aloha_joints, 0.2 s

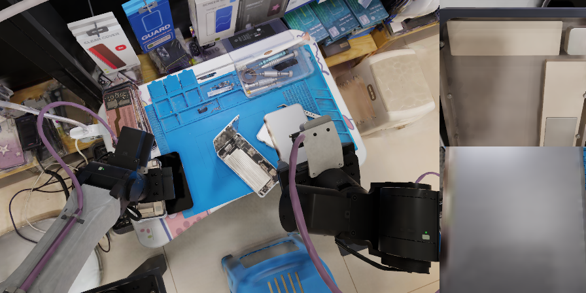R joints 66 68 61 -67 30 59, 172 -136 213, 56 1 -83, 5 -100 2, 76. L joints -31 95 50 -45 0 -22, 221 179 39, 0 0 -100, -16 -99 0, 89. Camera 156 23 745, 15 -5 -99, -30 -95 0
[-0.540, 1.656, 0.866, -0.780, -0.004, -0.378, 1.00, 1.151, 1.179, 1.056, -1.172, 0.531, 1.024, 0.84]

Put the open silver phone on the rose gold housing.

[-0.540, 1.657, 0.865, -0.780, -0.004, -0.378, 0.55, 1.151, 1.179, 1.056, -1.172, 0.531, 1.024, 0.68]
